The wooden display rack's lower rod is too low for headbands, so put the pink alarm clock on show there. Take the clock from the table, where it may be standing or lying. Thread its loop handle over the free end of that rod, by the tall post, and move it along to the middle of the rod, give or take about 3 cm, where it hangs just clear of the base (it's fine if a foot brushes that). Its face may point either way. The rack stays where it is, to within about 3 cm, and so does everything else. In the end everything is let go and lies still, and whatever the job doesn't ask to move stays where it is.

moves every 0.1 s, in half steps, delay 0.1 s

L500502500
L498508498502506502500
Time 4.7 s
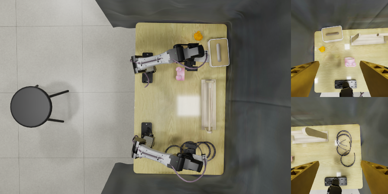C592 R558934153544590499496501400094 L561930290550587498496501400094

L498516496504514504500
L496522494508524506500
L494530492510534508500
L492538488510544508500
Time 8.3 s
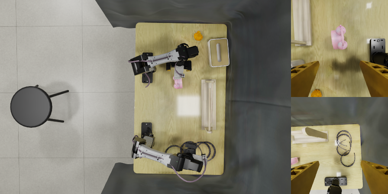C592 R558934153544590499496501400094 L539973275503590456400504502065

L489510452502488498469
L486512438502484500487
L486508448500482504494
L487512456500478506500
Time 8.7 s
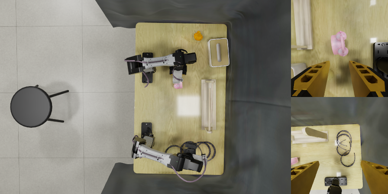C592 R558934153544590499496501400094 L537975267507590458400508501043

L491516462500480506500
L489516464500482506500
L493512478502484506500
L494514486502486506500
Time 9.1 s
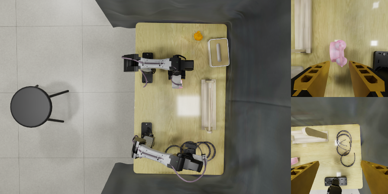C592 R558934153544590499496501400094 L536977261510590457400508494043

L498518492504490506500
L498520492504492506500
L500518494506494504500
L498516496506496504500
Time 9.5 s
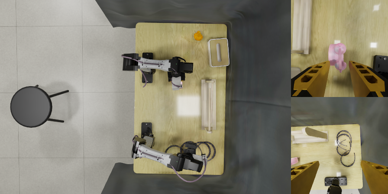C592 R558934153544590499496501400094 L536980259510589456401507492043

L500518498506496504500
L500520498506496504500
L500518500506496504500
L498512502506496504500
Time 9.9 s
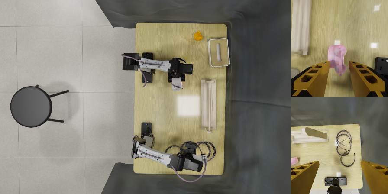C592 R558934153544590499496501400094 L537981258510589456401507492043

L498510502506496504500
L500508502506498504500
L500506504506498502500
L500506504506498502500
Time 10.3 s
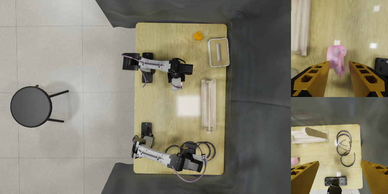C592 R558934153544590499496501400094 L536982258510590457401507491043

L500506504506498502500
L500504502
hold
hold
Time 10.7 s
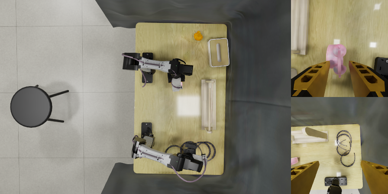C592 R558934153544590499496501400094 L536982258510591459401506490043

hold
hold
hold
L500500500500500500460
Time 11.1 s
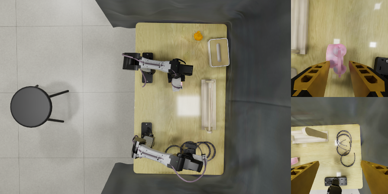C592 R558934153544590499496501400094 L536982258509591459401506490031

L500500500500500500460
L500500500500500500482
L500500500500500500495
L500500500500500500495
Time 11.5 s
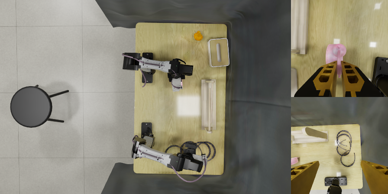C592 R558934153544590499496501400094 L536982258509591459401506490006

L500500500500500500495
L500488500
L500476498
L504462494498492500495
L514448488498486498495
L525452479498470494495
L529462471498458494495
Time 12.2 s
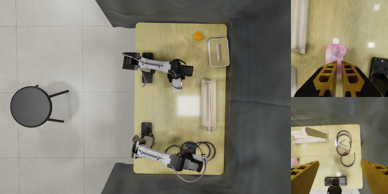C592 R558934153544590499496501400094 L537979256510591460401504484006

L531472469498448496495
L531476471496440498495
L531480475496436498495
L529482475498434498495
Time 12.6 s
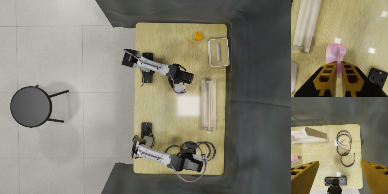C592 R558934153544590499496501400094 L540978250519591463407505465006

L527486477498432500495
L529488479498432500495
L533490481498430500495
L535490481500432500495
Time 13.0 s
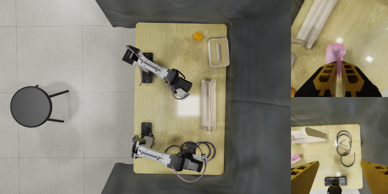C592 R558934153544590499496501400094 L542979244527592472422504438006

L539484479498432496495
L545476475498432492495
L547472473496432490495
L549472473496432490495
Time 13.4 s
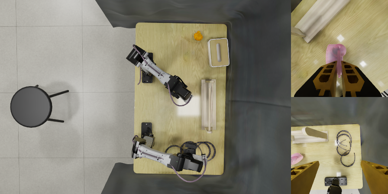C592 R558934153544590499496501400094 L545980239531593482442504418006

L549472475496432488495
L547472473496432488495
L545472473498432488495
L543472475498434488495
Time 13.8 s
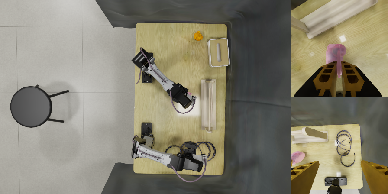C592 R558934153544590499496501400094 L549980234535593492465505406006

L543474475498434488495
L543474475498434488495
L543478475498436486495
L541480477496440486495
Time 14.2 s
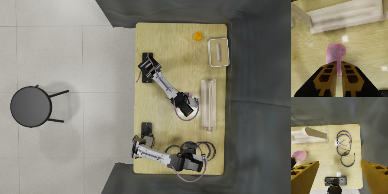C592 R558934153544590499496501400094 L553980229535593504494507400006

L532480487496456486495
L528486495498470486495
L522490499500480488495
L520494499502484488495
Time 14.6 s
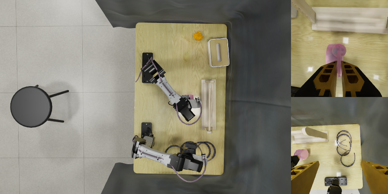C592 R558934153544590499496501400094 L555982227535593510512506401006

L520496497502488490495
L522490497500492488495
L520496499500494490495
L518502501502496492495
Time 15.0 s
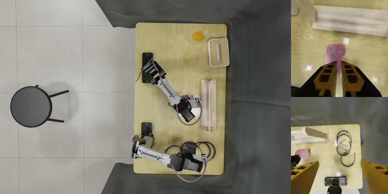C592 R558934153544590499496501400094 L556982226537592510515505401006

L514506504504496494495
L512506506504496494495
L510506506504496496495
L508506508506498496495
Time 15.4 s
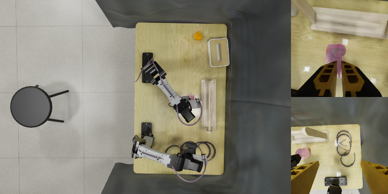C592 R558934153544590499496501400094 L556982226538592510516504401006

L508506510506498496495
L508506510506498496495
L508506510506498496495
L506504510506498498495
L504504508
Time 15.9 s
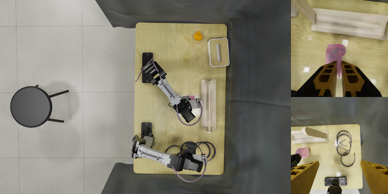C592 R558934153544590499496501400094 L557982226540591511516504401006

L502504506
L500502504
hold
hold
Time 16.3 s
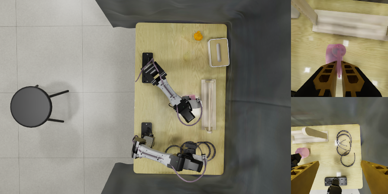C592 R557934153544590499496501400094 L557983226540591512516505402006

hold
R500502506 L498502502500500502540
R498504510500500498500 L498502502500500502540
R495512522500500494500 L496492496500500500540
R493514534500498488500 L494482492498500500522
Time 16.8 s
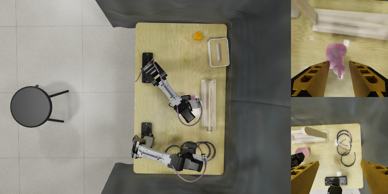C592 R558937155544590500496502400094 L556984227538591514517508402058

R485514550500498484500 L492462486496502498513
R480518557501498480500 L493442478494502496500
R480526563503500480500 L500424486488512492500
R478532563503502480500 L512416498484520488500
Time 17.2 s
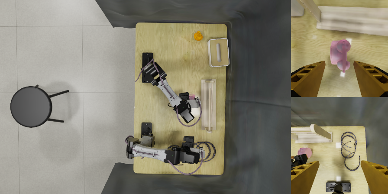C592 R556940165553585503501502400094 L554981228536592516516511402065

R480536563503502482500 L523412527480534485500
R480538559503504482500 L531410545480544485500
R487524534502508486500 L523436537486538490500
R487526532502510486500 L519450535492546492500
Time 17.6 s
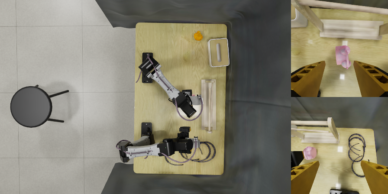C592 R553947177560580506506504400094 L559969234544590504504502400065

R491530540501508482500 L521458535490552492500
R484542554501504480500 L527452547488558490500
R487544550501506480500 L527444545486564488500
R487544546503510480500 L525450537486570486500
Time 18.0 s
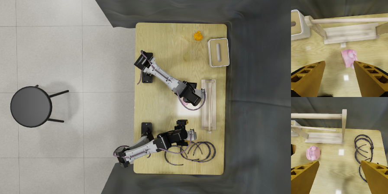C592 R551955189567573510511504401094 L565965245545589490483498401065

R489544544503510480500 L523456531486572486500
R491546542503512478500 L521462523484574484500
R491546540501512478500 L522462517483574481500
R491546538501512478500 L524462511483574479500
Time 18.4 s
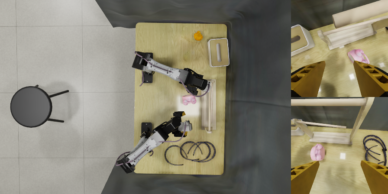C592 R548964200574566513513505401094 L570963254542587474459493409065

R495546538501510478500 L526464509481574477500
R495552538501510478500 L532468505481574477500
R493554538499510480500 L536464503481574473500
R493556536499508480500 L538464499479574469500
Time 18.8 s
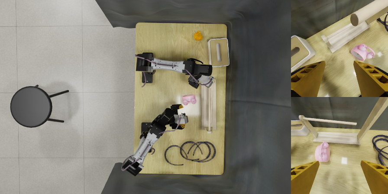C592 R546974210580558515515506401094 L574965260533584457436487424065

R495554536499508480500 L540466501479572467500
R493554536499508480500 L542472499479570467500
R491556536497506480500 L544474499477568465500
R491556534497506480500 L544480499477566463500
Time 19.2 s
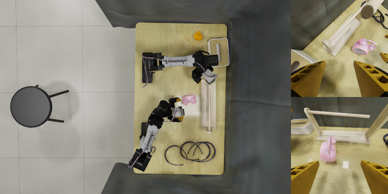C592 R544984220585550517517506402094 L579968263521579442417483447065

R493554528497506480500 L544482499477562463500
R496536514494506484500 L536476493481550463500
R496530508494506486500 L540480493481548463500
R498522510498506486500 L540482495481546465500
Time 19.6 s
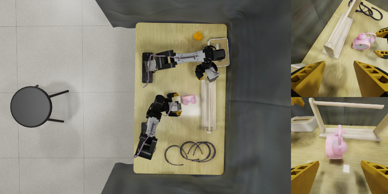C592 R543991225588544518517505402094 L582971264510574433406484469065

R498520508496504490500 L540486497481538467500
R498514500494504492500 L536490497483534469500
R500506498498504492500 L532484495485528472500
R500504500498504494500 L534482495485526472500
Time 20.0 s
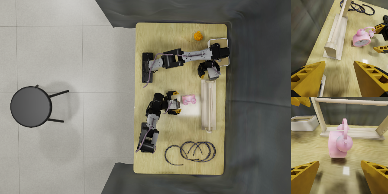C592 R543994227589542517517504402094 L585975265502570429402487485065

R500504496498504494500 L530482497485522474500
R500502498498504494500 L530482499485518476500
R500498498498504494500 L526478497487512478500
R500498496 L526478497487512478500
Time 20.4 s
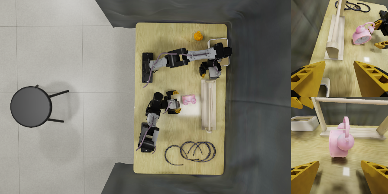C592 R543995227590541516517503401094 L587977265498568427401490493065

R500494498 L526480497487512480500
R500494498 L528482497487512482500
R500496498 L524480497489508482500
L522476497489504482500
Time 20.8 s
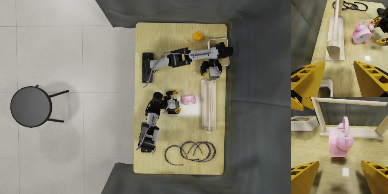C592 R543995227590540515516502401094 L587978265495567426400491499065

L520470497488502484500
L520470495488500484500
L520472495488500486500
L520472495490498486500
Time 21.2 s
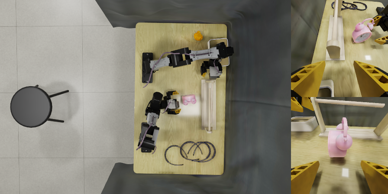C592 R543995227591539514515502401094 L588977265496566425400494500065

L518476497492498488500
L510484496494500492500
L506488498496500494500
L504492500
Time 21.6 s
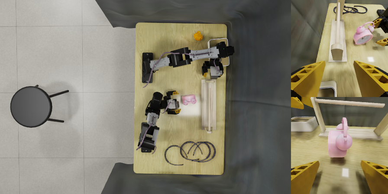C592 R543995227591539514515502401094 L590975265498564423400497500065

L500496500
hold
hold
hold
R514500508504500500482 L502506488504500498500
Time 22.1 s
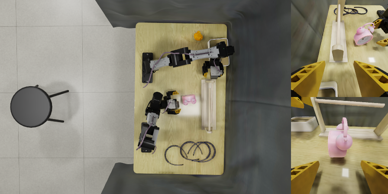C592 R543995227591539515515502401094 L590975265498563423400497500065

R528500513508500500482 L507516476506500496500
R536508513502498500491 L499522466506498500500
R538512509 L487524460504498506500
R532514507494496502500 L483516463504498508500
